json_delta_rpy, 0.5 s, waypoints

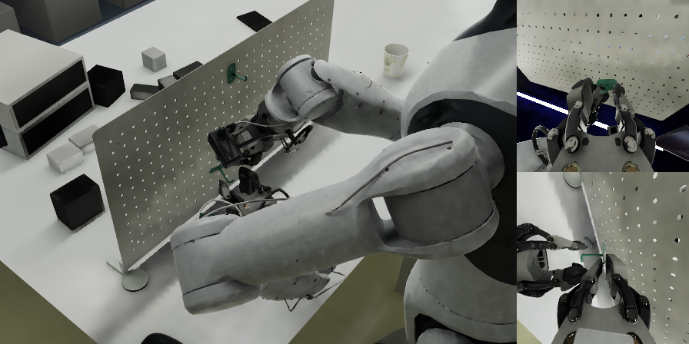R 469 82 199, 52 36 -77, 85 -24 47, 5. L 440 97 170, 95 -32 1, 32 95 -4, 33. Camera -142 739 989, 46 -58 -67, -78 -63 0

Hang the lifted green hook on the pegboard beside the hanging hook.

{"right": {"position": {"x": 0.3, "y": -0.4, "z": -0.4}, "rotation": {"roll": -0.1, "pitch": 0.0, "yaw": -0.1}, "grip": 0.22}, "left": {"position": {"x": 1.7, "y": -0.7, "z": -0.2}, "rotation": {"roll": 0.2, "pitch": -0.1, "yaw": 0.2}, "grip": 0.00}}
